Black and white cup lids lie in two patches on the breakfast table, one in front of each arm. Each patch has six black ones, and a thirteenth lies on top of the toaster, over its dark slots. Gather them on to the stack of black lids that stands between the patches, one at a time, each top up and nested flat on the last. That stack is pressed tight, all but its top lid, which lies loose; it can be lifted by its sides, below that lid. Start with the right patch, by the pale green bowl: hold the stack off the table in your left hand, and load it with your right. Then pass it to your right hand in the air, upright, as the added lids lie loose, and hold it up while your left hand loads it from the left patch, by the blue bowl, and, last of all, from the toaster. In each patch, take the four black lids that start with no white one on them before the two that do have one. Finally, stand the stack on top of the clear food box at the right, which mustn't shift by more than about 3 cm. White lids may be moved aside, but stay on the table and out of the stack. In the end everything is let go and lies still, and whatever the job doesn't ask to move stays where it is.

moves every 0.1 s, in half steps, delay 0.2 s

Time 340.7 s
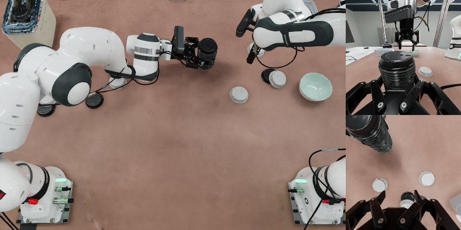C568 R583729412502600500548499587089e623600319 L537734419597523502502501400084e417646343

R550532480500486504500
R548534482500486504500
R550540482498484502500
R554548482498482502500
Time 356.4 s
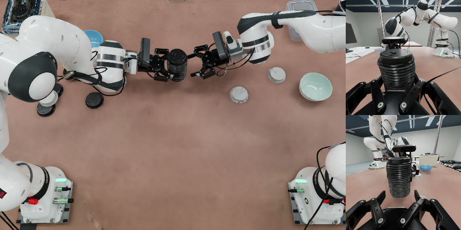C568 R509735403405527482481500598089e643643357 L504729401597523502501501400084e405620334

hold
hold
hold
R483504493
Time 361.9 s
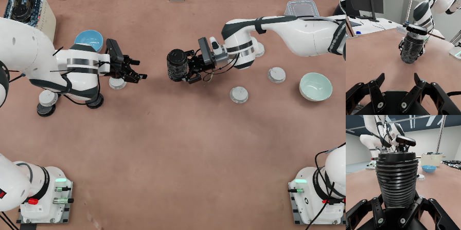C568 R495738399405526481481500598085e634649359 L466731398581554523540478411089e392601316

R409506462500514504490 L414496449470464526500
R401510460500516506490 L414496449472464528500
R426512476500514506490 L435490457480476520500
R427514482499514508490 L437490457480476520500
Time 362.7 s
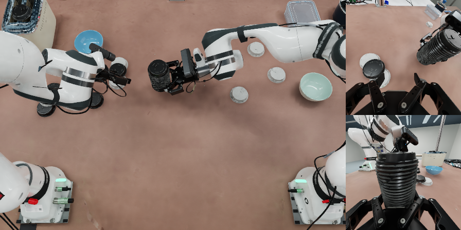C568 R476738386405530489488499599085e625654360 L443736391552581528576472441089e388596306

R424516496497518510490 L422498453476468526500
R426518494495516508490 L416500451476466528500
R448522504495514508490 L414504449476464528500
R467524513496512506490e490594499 L410510450474462528500
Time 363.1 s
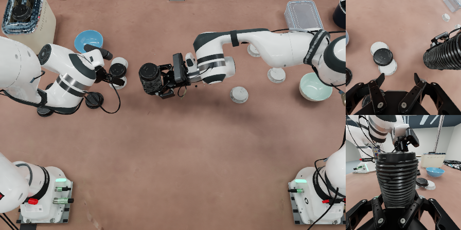C568 R467737382404529494493498600085e622663361 L434738388538590523586475455089e387595304

R484520521496510506490e502580500 L405516454474460528500
R492516521496508506490 L403522456472458528500
R496514520496506506490 L407528454470458528500
R499514518494506505490 L415528459472462526500
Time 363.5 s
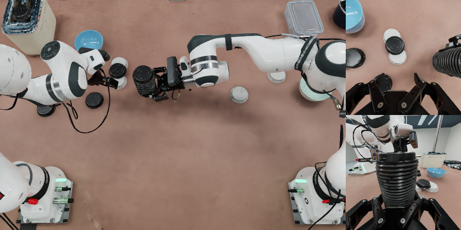C568 R462738381404529497496498600085e619671361 L424742383521596516595484473089e384594302

R499512514496504506490e512554499 L436520469480472520500
R498510506496504504490e512552499 L454518476487482515500
R496508498 L465520483491488509500
R499504490 L469522487493492507500
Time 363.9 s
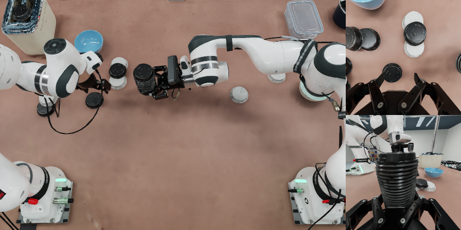C568 R462739384404527499498498600085e620676361 L413746378506600506600494493089e382594304

R501500492 L471522490493494507500
R500496496 L473520490495494508500
R502494496 L477516492496496506500
R502496496e506504500 L478512494498496506500
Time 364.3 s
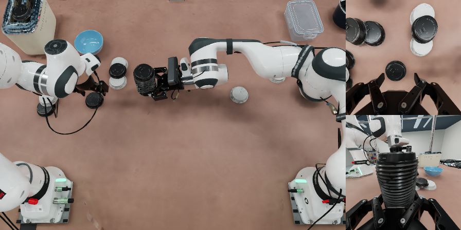C568 R462740384403525499500502600085e621681360 L409749376503600502600497498089e382594305

R502500494e508506501 L478512494498498506500
R503500490 L478510494498498506500
R503502490 L482508497
R504502496 L488504497
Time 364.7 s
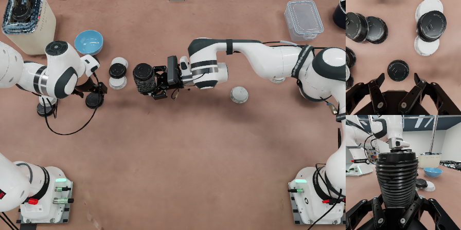C568 R462739384404526499499499600085e621681360 L407751375501600501600499500089e383595307

L490502499
L492500499
L492500499
L492500499
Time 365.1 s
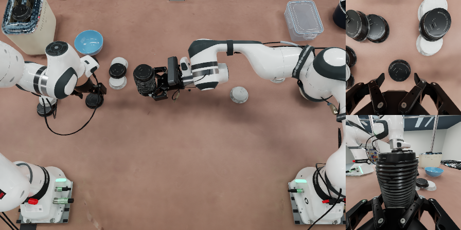C568 R462739383404527499499500600085e622681361 L406752375501600500600499501089e383595307

R496500498 L494500500
L496500500
L498498498
hold
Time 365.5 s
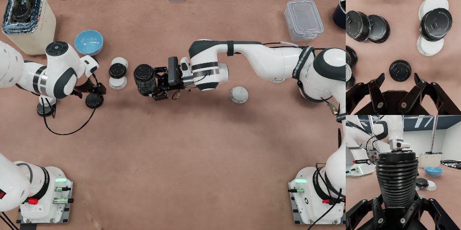C568 R462739383403526499499501600085e622682361 L405752375500600500600500501089e383595307

hold
hold
L502514500
L504528500
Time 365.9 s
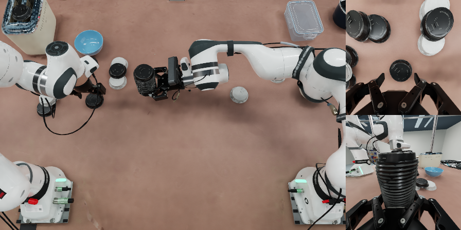C568 R462739383403526499499501600085e622682360 L405752375499600500600501501089e383595308

L504538500
L506544502
L510538505
L511528507
L511516511
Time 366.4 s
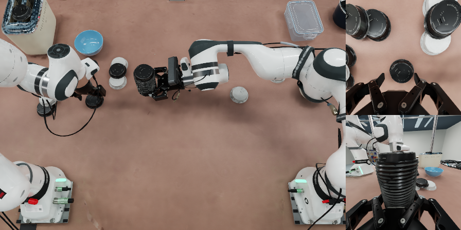C568 R462739383403526499499501600085e622682360 L404756374498600499600502501089e385597310

L511508513
L511504513
L511502511
L507504509
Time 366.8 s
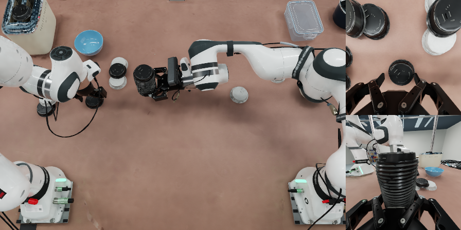C568 R462740383404526499499501600085e622682360 L404758374498600499600502501089e386598312

L504504504
L502504502500500498460
L500502500500500500460
L500500500500500500460
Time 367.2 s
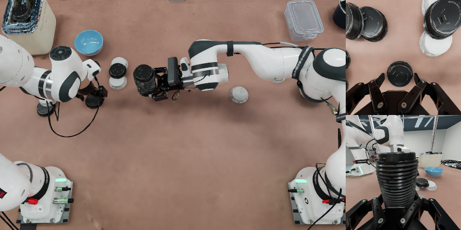C568 R462740383404526499499501600085e622682360 L405758375500600500600500501088e387598313

L500500500500500500460
L500480500500500500460
L500458500500500500460
L506428499
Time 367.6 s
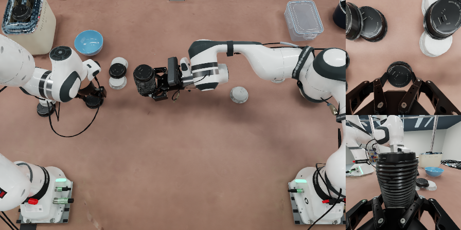C568 R462740383404526499499501600085e622682360 L406759375500600500600500501075e387598313

L510398497
L527370494
L543354492
L561350489
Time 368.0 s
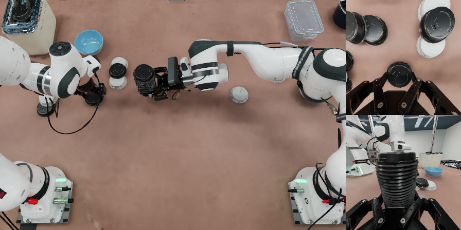C568 R462740383404526499499501600085e622682360 L407753377500600500600500500075e384596309

L571354490500500500490
L581360493
L585366495
L584370499500500506490
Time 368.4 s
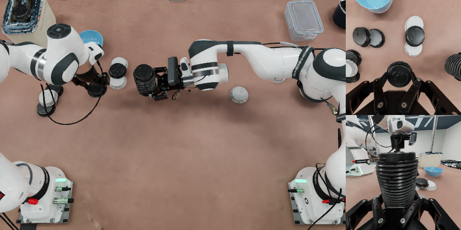C568 R462740383404526499499501600085e622682360 L417734378502600500600498499075e377592297

L582374501500500506490
L582386503501500506490
L582398505501500506490
L580422505501498506490
